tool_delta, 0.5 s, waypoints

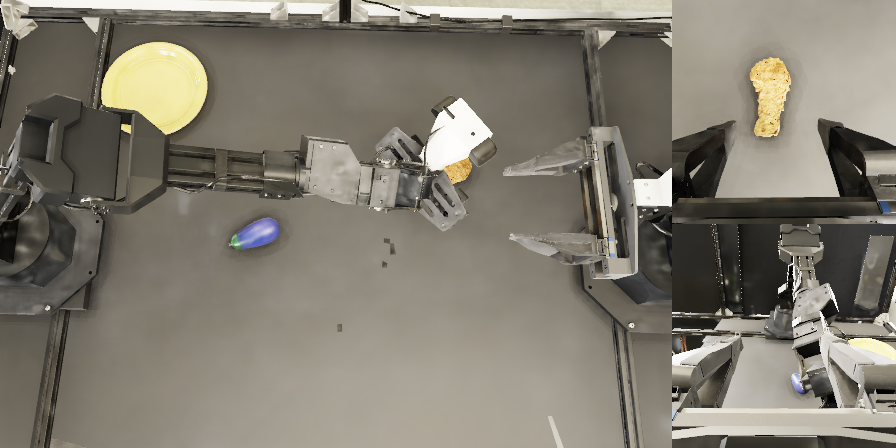R 181 532 174, -100 -7 0, 0 -3 100, 63. L 149 772 291, 49 80 35, 59 0 -81, 63. Camera 856, -1 96 27, 100 1 0

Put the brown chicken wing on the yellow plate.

R500500500 L492492578501499501500
